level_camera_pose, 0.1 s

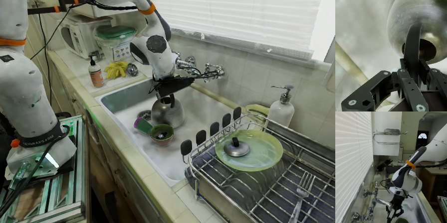R -13 465 826, 10 84 54, -93 27 -24, 23. Camera 682, -3 58 81, 100 5 0
R497616457510584554407527476023

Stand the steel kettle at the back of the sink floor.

R499620458510584554407527476000
